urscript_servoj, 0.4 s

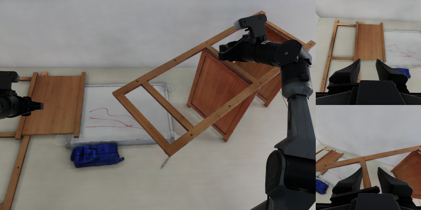R joints -12 91 -95 37 53 -46, 453 -288 378, 78 30 -55, 36 -93 0, 39. L joints 10 79 -58 -12 40 14, 353 333 214, 56 0 -83, -1 -100 0, 42. Camera -122 1 860, 59 -10 -80, -6 -99 8
servoj([-0.2159, 1.5938, -1.6526, 0.6522, 0.9201, -0.7972]) # right
rq_move(154) # right
servoj([0.1754, 1.3773, -1.0126, -0.2127, 0.6968, 0.2477]) # left
rq_move(147) # left

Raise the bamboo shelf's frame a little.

servoj([-0.2402, 1.6560, -1.6976, 0.8311, 0.9948, -0.9973]) # right
rq_move(153) # right
